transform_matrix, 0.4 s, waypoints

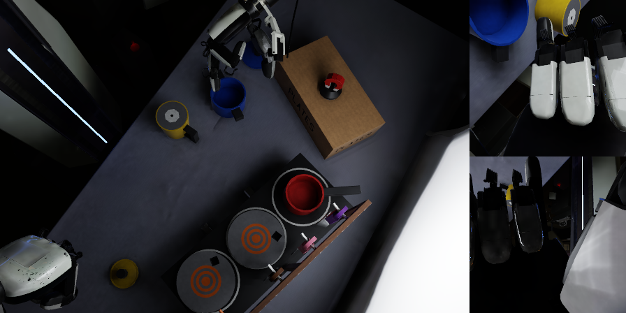R 320 -284 202, -43 -31 -85, -1 -94 35, 90, tips 39 129 71, 43 9 79, 22 74 7, 36 73 -8, 46 74 -26. L 332 245 95, 21 -17 -96, -63 -78 0, 91, tips 43 -127 68, 42 -7 73, 24 -71 8, 36 -69 -6, 50 -67 -21. Camera 542 -80 833, -16 23 -96, 82 58 0
right matrix: 0.905 -0.014 -0.425 0.320 -0.160 -0.937 -0.311 -0.284 -0.394 0.350 -0.850 0.202; gripper: 0.090; thumb: 0.039 0.129 0.071; index: 0.043 0.009 0.079; middle: 0.022 0.074 0.007; ring: 0.036 0.073 -0.008; little: 0.046 0.074 -0.026
left matrix: 0.746 -0.631 0.211 0.332 -0.608 -0.776 -0.168 0.245 0.270 -0.003 -0.963 0.095; gripper: 0.091; thumb: 0.043 -0.127 0.068; index: 0.042 -0.007 0.073; middle: 0.024 -0.071 0.008; ring: 0.036 -0.069 -0.006; little: 0.050 -0.067 -0.021

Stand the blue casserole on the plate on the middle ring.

right matrix: 0.905 -0.013 -0.425 0.320 -0.160 -0.937 -0.311 -0.284 -0.394 0.350 -0.850 0.202; gripper: 0.095; index: 0.043 0.010 0.079
left matrix: 0.622 -0.765 0.169 0.306 -0.740 -0.644 -0.194 0.225 0.257 -0.004 -0.966 0.059; gripper: 0.095; thumb: 0.043 -0.126 0.068; index: 0.042 -0.008 0.073
